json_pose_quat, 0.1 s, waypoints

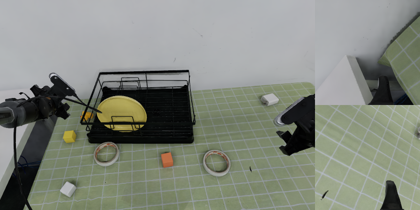R 331 -299 201, 69 1 -72, 42 -82 40, 46. L 534 420 165, 77 22 -60, -36 -62 -70, 53. Camera 25 38 651, 68 3 -73, -2 -100 -6
{"right": {"position": [0.331, -0.299, 0.201], "rotation": [0.111, 0.883, 0.282, 0.358], "gripper": 0.046}, "left": {"position": [0.534, 0.420, 0.165], "rotation": [0.277, -0.828, 0.337, -0.353], "gripper": 0.053}}

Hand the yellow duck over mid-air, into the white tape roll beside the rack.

{"right": {"position": [0.342, -0.269, 0.211], "rotation": [0.134, 0.826, 0.382, 0.393]}, "left": {"position": [0.535, 0.440, 0.135], "rotation": [0.208, -0.878, 0.307, -0.303]}}
